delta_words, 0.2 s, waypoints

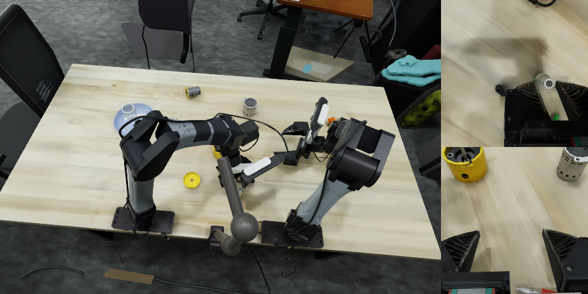R 245 776 472, -79 50 36, 42 1 91, 92. L 84 793 291, 25 87 -43, -87 0 -50, 29. Camera 846, 2 87 50, 100 -2 0

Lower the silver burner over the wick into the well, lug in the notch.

R right 0 tipaway 0 open 1 L down 1 tipaway 0 close 5
